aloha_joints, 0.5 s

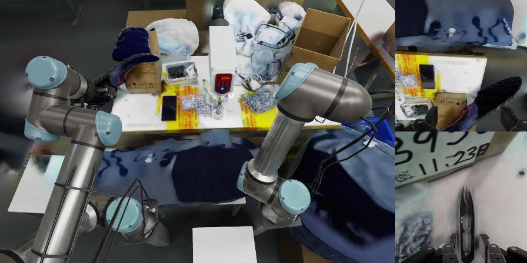R joints 55 -67 117 -145 -92 -163, 517 -510 16, 5 -7 -100, -79 -62 0, 36. L joints 72 -126 112 -102 -82 -15, 372 359 423, 45 0 -89, 1 100 0, 88. Camera -178 48 1096, 48 -3 -87, -10 -100 -2
[1.254, -2.202, 1.961, -1.783, -1.437, -0.270, 1.00, 0.963, -1.169, 2.039, -2.528, -1.598, -2.841, 0.41]

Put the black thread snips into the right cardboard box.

[1.254, -2.202, 1.961, -1.783, -1.437, -0.270, 1.00, 0.961, -1.166, 2.039, -2.530, -1.598, -2.843, 0.00]
